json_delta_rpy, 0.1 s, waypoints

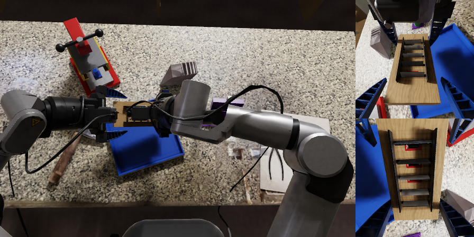R 449 8 90, 32 30 -90, 94 1 34, 80. L 436 118 116, 25 -71 -66, -94 -2 -33, 102. Camera 156 -12 848, 34 -6 -94, -1 -100 6

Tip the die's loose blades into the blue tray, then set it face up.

{"right": {"position": {"x": -0.1, "y": -0.5, "z": -0.4}, "rotation": {"roll": 0.0, "pitch": 0.1, "yaw": -0.5}, "grip": 0.38}, "left": {"position": {"x": -0.6, "y": -0.7, "z": 0.0}, "rotation": {"roll": -0.1, "pitch": -0.1, "yaw": 0.1}, "grip": 0.61}}
